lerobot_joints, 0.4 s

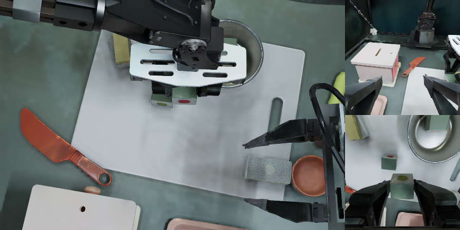R joints 7 20 -3 1 73 -90, -57 -31 109, -1 -3 -100, -13 99 -2, 37. L joints 8 -19 59 -2 -26 1, 65 73 206, 14 -95 -26, -99 -15 1, 59. Camera 152 -10 778, -24 -5 -97, -17 99 -1
{"right_j1.pos": 6.8, "right_j2.pos": 20.0, "right_j3.pos": -3.0, "right_j4.pos": 1.2, "right_j5.pos": 73.3, "right_j6.pos": -89.6, "right_grip.pos": 62, "left_j1.pos": 8.3, "left_j2.pos": -18.5, "left_j3.pos": 58.6, "left_j4.pos": -1.7, "left_j5.pos": -25.5, "left_j6.pos": 1.4, "left_grip.pos": 100}

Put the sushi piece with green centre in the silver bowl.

{"right_j1.pos": 13.5, "right_j2.pos": 31.9, "right_j3.pos": -22.9, "right_j4.pos": 1.1, "right_j5.pos": 80.6, "right_j6.pos": -82.7, "right_grip.pos": 24, "left_j1.pos": 8.3, "left_j2.pos": -18.5, "left_j3.pos": 58.6, "left_j4.pos": -1.7, "left_j5.pos": -25.5, "left_j6.pos": 1.4, "left_grip.pos": 100}
